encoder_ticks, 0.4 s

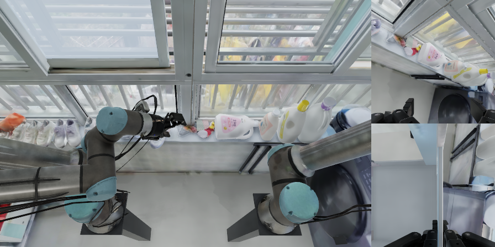R joints -3 -60 70 -97 -81 -11, 141 -1039 1187, 16 4 -99, 98 14 16, 7. L joints 14 -127 149 -151 -77 88, 268 53 1213, 36 -56 -75, 22 -73 65, 83. Camera -154 15 1919, 53 1 -85, 0 -100 0
2018,1362,2849,942,1126,1924,7,2202,599,3738,332,1168,3045,83

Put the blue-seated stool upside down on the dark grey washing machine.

2006,1504,2755,866,1081,2007,0,2202,599,3738,332,1168,3045,84
